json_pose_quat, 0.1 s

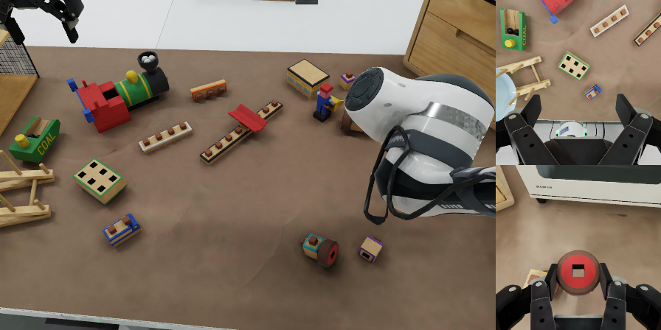R 458 -348 95, 14 -69 -71, -99 -15 -5, 51. L 500 383 344, -3 -2 -100, 5 -100 2, 88. Camera -7 -2 703, 61 9 -79, 9 -100 -4
{"right": {"position": [0.458, -0.348, 0.095], "rotation": [0.228, 0.694, -0.612, 0.303], "gripper": 0.051}, "left": {"position": [0.500, 0.383, 0.344], "rotation": [0.010, 1.000, 0.023, -0.017], "gripper": 0.088}}

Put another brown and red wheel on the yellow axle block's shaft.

{"right": {"position": [0.486, -0.340, 0.120], "rotation": [0.255, 0.668, -0.645, 0.271], "gripper": 0.011}}
